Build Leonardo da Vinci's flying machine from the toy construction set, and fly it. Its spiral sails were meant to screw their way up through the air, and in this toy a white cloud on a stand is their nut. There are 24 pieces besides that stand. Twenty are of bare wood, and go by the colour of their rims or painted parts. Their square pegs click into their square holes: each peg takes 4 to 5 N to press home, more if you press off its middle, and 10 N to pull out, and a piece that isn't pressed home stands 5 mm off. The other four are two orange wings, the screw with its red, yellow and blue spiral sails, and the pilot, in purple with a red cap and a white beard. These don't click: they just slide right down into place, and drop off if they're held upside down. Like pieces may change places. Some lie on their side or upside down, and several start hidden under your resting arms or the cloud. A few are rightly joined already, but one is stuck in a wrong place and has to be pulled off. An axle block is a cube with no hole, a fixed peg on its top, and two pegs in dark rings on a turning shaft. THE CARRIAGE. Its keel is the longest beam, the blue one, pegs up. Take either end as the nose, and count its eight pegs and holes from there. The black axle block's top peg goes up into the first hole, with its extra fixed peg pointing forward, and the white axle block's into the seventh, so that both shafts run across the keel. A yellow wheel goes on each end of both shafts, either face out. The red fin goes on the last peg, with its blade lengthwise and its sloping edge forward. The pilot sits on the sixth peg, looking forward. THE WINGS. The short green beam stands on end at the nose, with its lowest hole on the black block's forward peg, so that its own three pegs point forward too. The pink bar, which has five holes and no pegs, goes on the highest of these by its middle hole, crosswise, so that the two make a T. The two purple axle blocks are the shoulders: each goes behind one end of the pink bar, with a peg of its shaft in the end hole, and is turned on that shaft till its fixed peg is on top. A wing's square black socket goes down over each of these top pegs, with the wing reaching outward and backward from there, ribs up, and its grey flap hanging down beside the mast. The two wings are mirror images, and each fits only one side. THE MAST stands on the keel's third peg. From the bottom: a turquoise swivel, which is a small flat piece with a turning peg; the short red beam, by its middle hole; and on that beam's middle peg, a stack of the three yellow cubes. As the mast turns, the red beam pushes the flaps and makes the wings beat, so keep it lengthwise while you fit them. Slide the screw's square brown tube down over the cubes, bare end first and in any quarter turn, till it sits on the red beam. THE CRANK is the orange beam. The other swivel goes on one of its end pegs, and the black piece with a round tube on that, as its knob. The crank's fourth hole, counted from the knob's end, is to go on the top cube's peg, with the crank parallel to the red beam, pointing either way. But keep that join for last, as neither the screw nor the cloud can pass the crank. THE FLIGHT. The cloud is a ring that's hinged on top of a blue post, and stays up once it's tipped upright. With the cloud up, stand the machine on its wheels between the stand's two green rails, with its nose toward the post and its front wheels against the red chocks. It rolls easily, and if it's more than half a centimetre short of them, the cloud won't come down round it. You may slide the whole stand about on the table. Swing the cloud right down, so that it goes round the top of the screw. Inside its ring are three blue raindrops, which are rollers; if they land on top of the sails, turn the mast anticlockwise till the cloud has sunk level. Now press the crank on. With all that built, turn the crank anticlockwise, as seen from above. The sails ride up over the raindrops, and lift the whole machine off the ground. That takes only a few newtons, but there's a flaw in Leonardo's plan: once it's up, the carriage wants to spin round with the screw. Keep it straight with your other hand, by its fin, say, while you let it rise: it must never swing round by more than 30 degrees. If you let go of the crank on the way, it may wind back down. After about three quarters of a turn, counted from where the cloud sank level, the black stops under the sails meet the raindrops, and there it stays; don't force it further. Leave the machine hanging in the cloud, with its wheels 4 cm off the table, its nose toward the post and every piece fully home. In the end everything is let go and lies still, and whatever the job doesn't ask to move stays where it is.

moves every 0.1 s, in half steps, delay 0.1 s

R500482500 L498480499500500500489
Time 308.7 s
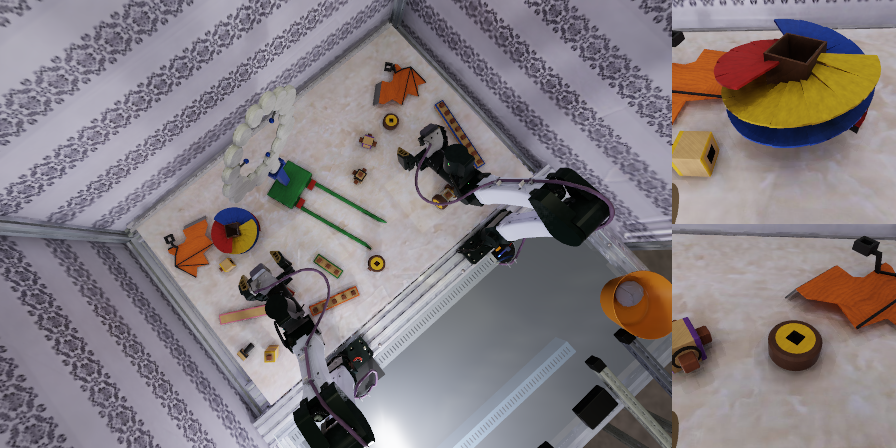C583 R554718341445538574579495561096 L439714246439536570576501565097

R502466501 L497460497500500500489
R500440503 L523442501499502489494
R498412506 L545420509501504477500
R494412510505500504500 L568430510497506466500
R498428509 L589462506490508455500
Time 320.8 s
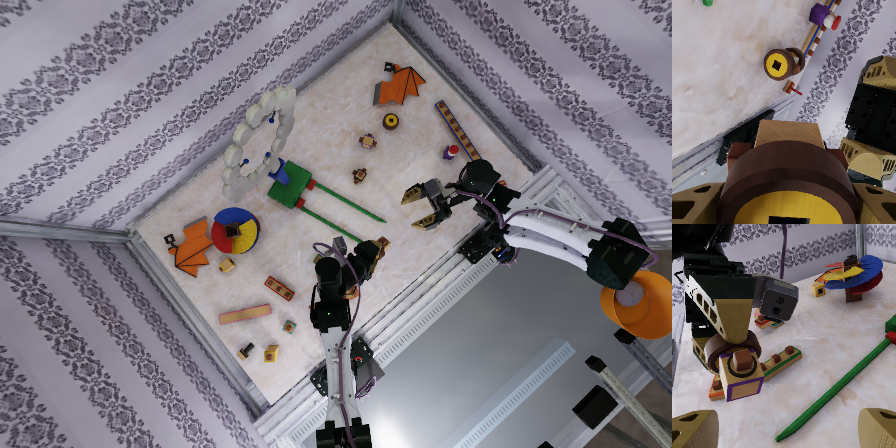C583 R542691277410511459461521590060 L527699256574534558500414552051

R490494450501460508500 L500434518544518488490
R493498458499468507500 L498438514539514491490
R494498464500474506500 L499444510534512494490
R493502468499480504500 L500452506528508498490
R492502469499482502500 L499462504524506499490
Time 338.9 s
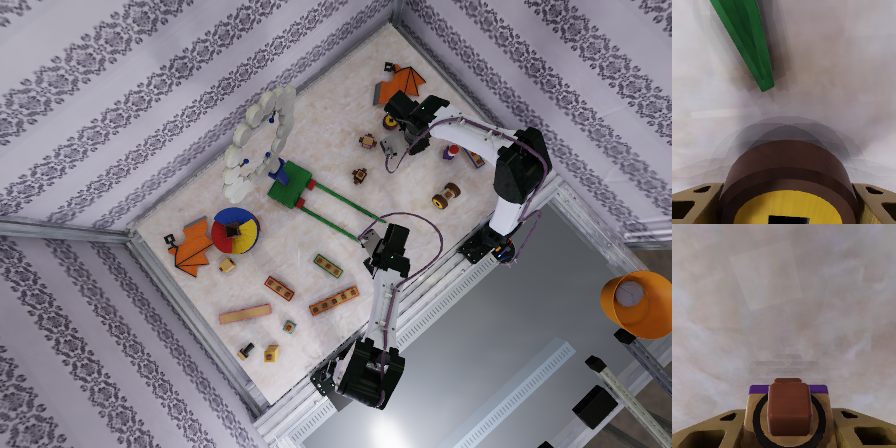C583 R558729342514598515459492591031 L533736247508600502581492557051

R548538483487502476490 L478516471488500511490
R545534483488502477490 L478516471488500511490
R545532483488502477490 L480516470489500509490
R544532482488502477490 L480516470489500509490
R545532483488502477490 L480516470488500508490
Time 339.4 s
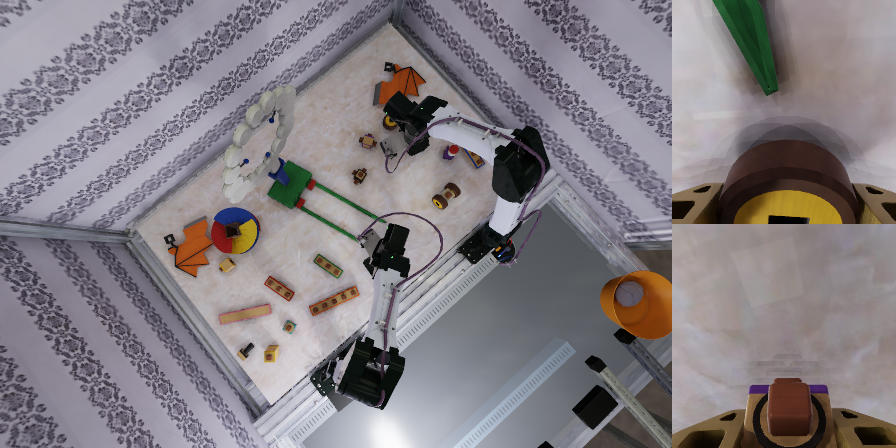C583 R558730342514598515459492591031 L532736247507600503581493558051

R545532483488502477490 L482514472489500509490
R545532483488502477490 L483514473489500509490
R545532483488502477490 L483514473489500509490
R545532483488502477490 L483514473489500507490
R540526481488502480490 L483514473489500507490
R534516481490502484490 L483514473489500507490
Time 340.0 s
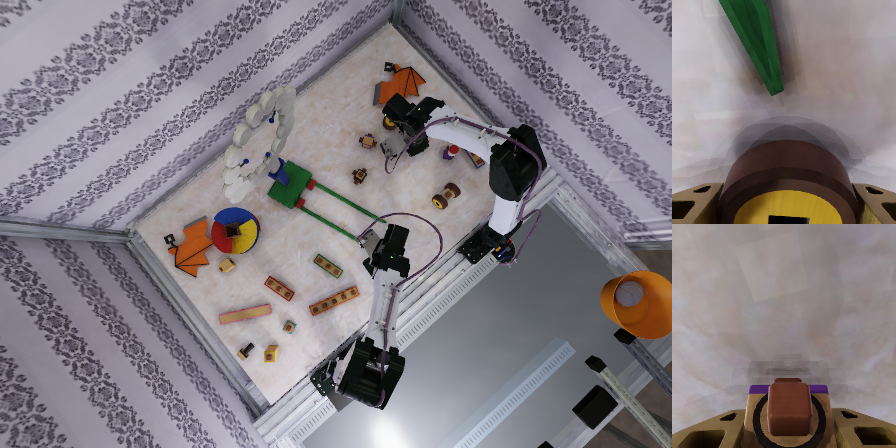C583 R559733342518597514459495591031 L532736247507600502582493558051

R527506483492502488490 L483514473489500507490
R527506483492502488490 L483514473489500507490
R527506483492502488490 L484510476489500507490
R527506483492502488490 L487506481492500506490
R527506483492502488490 L490504484493500505490
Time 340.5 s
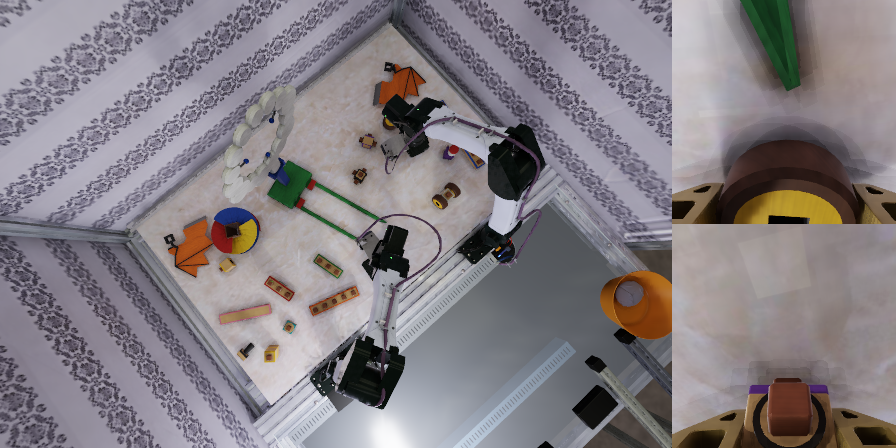C583 R560733342519597513459496591031 L531737246506600501582495557051

R527506483492500488490 L490504484493500505490
R527506483492500488490 L489504485493500505490
R527506483492502488490 L489504485493500505490
R527506483492502488490 L489504485493500505490
R527506483492502488490 L490504484493500505490
R517504489494500492490 L493502489495500503490
R512502492497500495490 L494502492497500503490
R507502495498500496490 L495500496
R501500498498500499490 L496498499500500500490
R502500501 L497498500
L496496499500510500490
L497494500500522500490
L496494499500536500490
L497494500500546500490
L497494500500544500490
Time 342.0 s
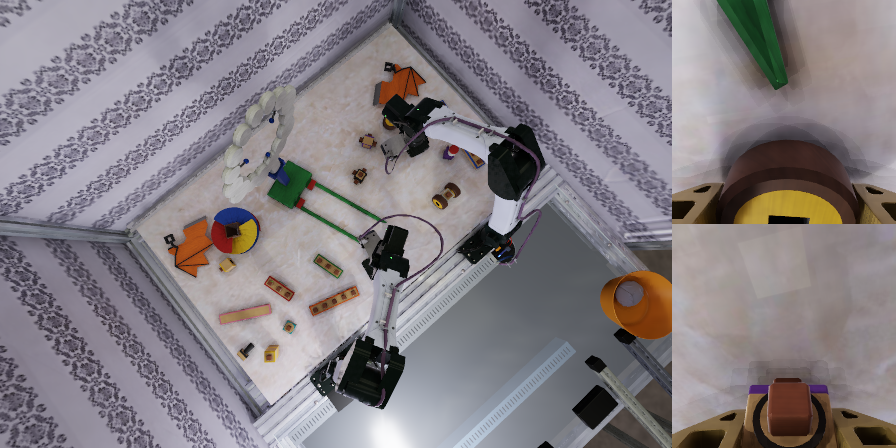C583 R560733342519597513459496591031 L531737245506600500588495548051

L497494500499540502490
L499494502499536502490
L497494503499534502490
L499494504500540500490
L498494506500548500490
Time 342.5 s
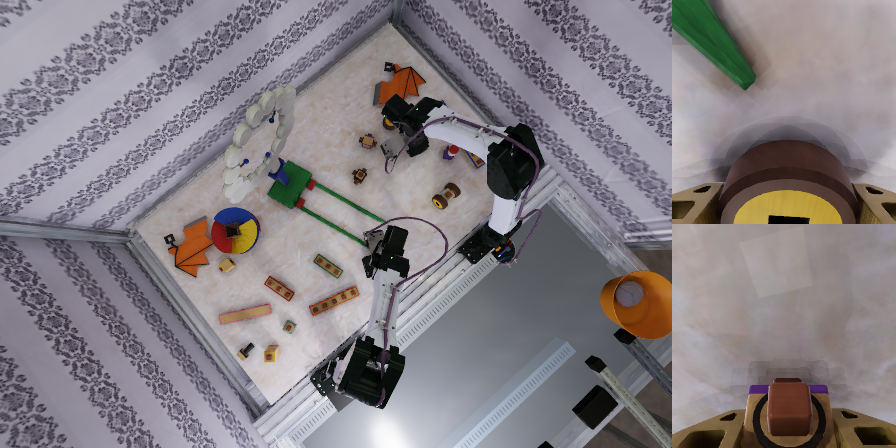C583 R560733342520597513458497591031 L531737245505600499597495526051

L499496507500548500490
L501498508500544500490
L501498511501530498490
L503500513503518500490
L503500513503510500490
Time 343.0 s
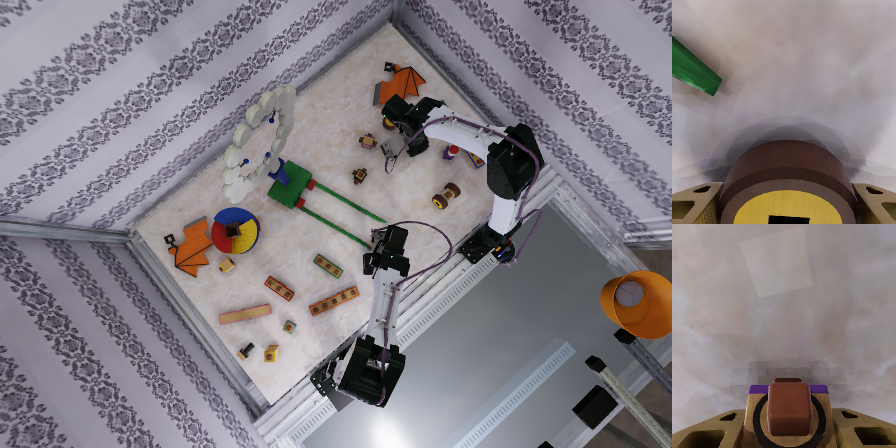C583 R560733342520597513458497591031 L531737244504600496600496501051

L501500514
L503500515
L503500515
L503500515
L503500515
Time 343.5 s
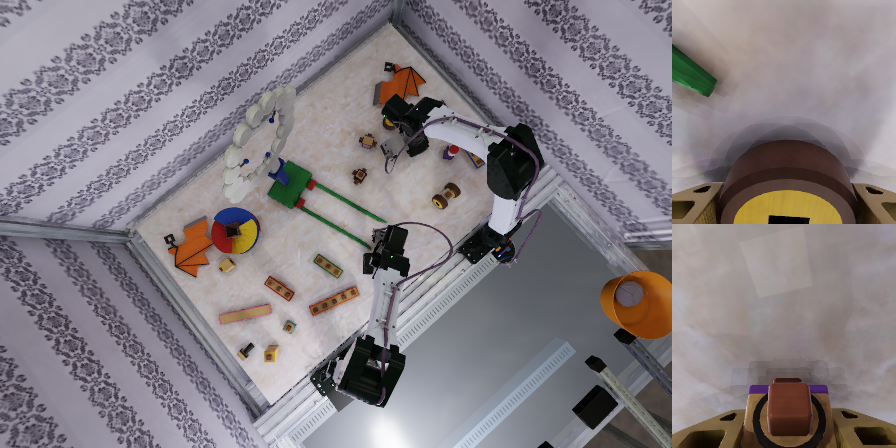C583 R560733342520597513458497591031 L531737244504600496600496498051

L503500515
L503500513
L503500513
L503500513
R500500500502500501525 L503500513504500498519
